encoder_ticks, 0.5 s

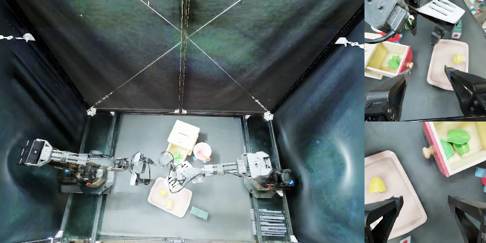R joints 4 23 -11 -10 75 55, -8 6 131, 17 5 -98, 68 -73 8, 63. L joints 0 -30 59 -11 5 18, -3 129 178, -5 -83 -55, -99 10 -7, 63. Camera -222 11 1227, 44 -2 -90, 2 -100 3
2094,2312,1920,1937,2906,2669,63,2044,1710,2719,1917,2102,2253,63

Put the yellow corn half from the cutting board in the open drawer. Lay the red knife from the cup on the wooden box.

1878,2161,2015,2092,3043,2598,63,1997,1992,2398,1860,2455,2692,63
